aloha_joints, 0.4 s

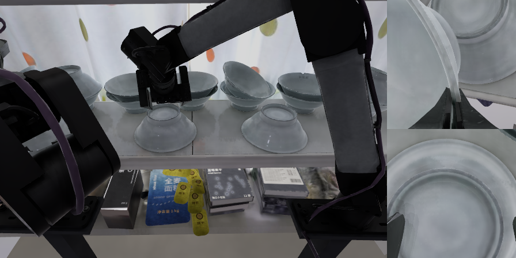R joints 62 118 90 -25 38 38, 310 90 104, 77 13 -63, 19 -98 3, 87. L joints 60 28 31 -37 33 39, 164 450 170, 81 33 -47, 22 -93 -28, 2. Camera -241 -10 408, 81 3 -59, 3 -100 -1
[1.051, 0.490, 0.533, -0.643, 0.574, 0.683, 0.03, 1.089, 2.058, 1.567, -0.436, 0.666, 0.656, 1.00]

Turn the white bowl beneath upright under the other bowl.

[1.123, 0.542, 0.587, -0.764, 0.779, 0.853, 0.00, 1.089, 2.058, 1.567, -0.433, 0.666, 0.656, 1.00]
